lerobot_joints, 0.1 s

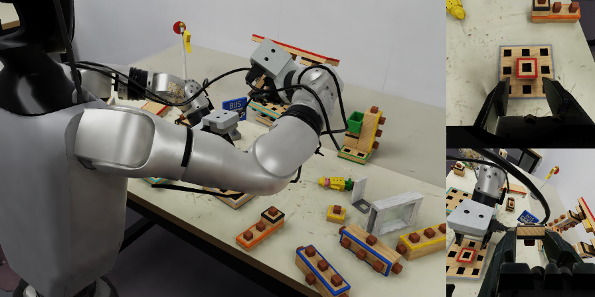R joints -62 -53 23 28 28 -10 74, 367 -102 201, 30 85 -43, 89 -8 46, 31. L joints -78 24 -72 30 -34 22 -49, 300 -75 45, -8 -65 -75, -99 16 -3, 43. Camera -253 -467 541, 67 49 -55, 59 -81 0
{"right_j1.pos": -62.4, "right_j2.pos": -53.1, "right_j3.pos": 23.1, "right_j4.pos": 28.4, "right_j5.pos": 27.7, "right_j6.pos": -10.0, "right_j7.pos": 73.8, "right_grip.pos": 38, "left_j1.pos": -77.5, "left_j2.pos": 24.3, "left_j3.pos": -71.6, "left_j4.pos": 29.9, "left_j5.pos": -34.1, "left_j6.pos": 21.9, "left_j7.pos": -49.1, "left_grip.pos": 52}

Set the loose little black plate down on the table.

{"right_j1.pos": -62.4, "right_j2.pos": -53.1, "right_j3.pos": 23.1, "right_j4.pos": 28.4, "right_j5.pos": 27.7, "right_j6.pos": -10.0, "right_j7.pos": 73.8, "right_grip.pos": 0, "left_j1.pos": -78.1, "left_j2.pos": 28.8, "left_j3.pos": -70.4, "left_j4.pos": 25.7, "left_j5.pos": -35.2, "left_j6.pos": 22.7, "left_j7.pos": -51.4, "left_grip.pos": 54}
